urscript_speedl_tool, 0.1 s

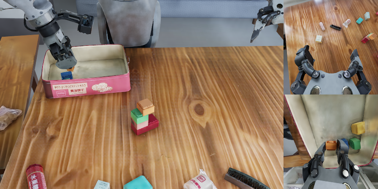R -213 480 747, 37 93 1, 2 0 -100, 33. L 318 309 557, -17 59 -79, -97 2 22, 121. Camera 524, 1 63 78, 100 -1 0

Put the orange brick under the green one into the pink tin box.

speedl(in_tool([-0.014, -0.007, 0.022, 0.08, -0.03, -0.13]), a=5) # right
rq_move(216) # right
speedl(in_tool([0.000, 0.000, 0.000, 0.00, 0.00, 0.00]), a=5) # left
rq_move(0) # left
